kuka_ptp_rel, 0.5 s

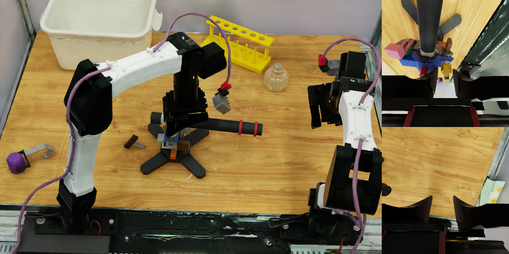R joints -10 59 50 -48 -11 -17, 239 -325 158, 56 9 -82, 17 -99 1, 55. L joints -52 106 99 -84 0 27, 200 72 171, -2 1 -100, -98 -19 2, 40. Camera -668 0 1199, 64 2 -77, 3 -100 0

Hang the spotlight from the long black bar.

R: GRIP(55.5)
L: PTP_REL {A1 1.55, A2 -2.19, A3 3.68, A4 -6.00, A5 -0.27, A6 1.43}
L: GRIP(66.2)
